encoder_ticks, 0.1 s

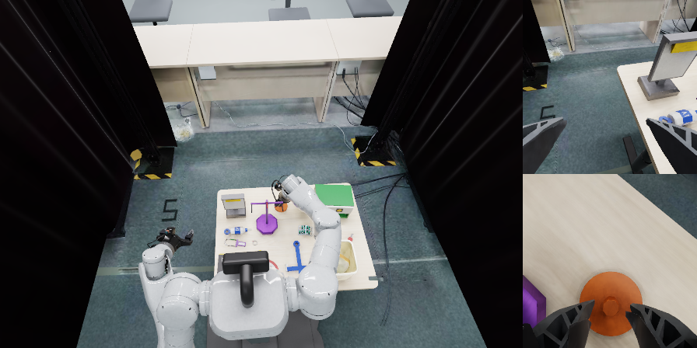R joints -24 -67 -4 -43 59 44 24, 561 -171 50, 20 17 -96, 64 -77 0, 36. L joints 119 -78 -123 -132 1 49 -46, 353 315 227, 77 -19 -61, -23 -97 1, 79. Camera -155 -43 1414, 56 -1 -83, -5 -100 -2
1778,1289,2000,1560,2723,2547,2325,36,3400,1162,650,545,2061,2609,1526,79

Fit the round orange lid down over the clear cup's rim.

1758,1226,1983,1669,2708,2504,2361,36,3400,1162,650,545,2061,2609,1526,79
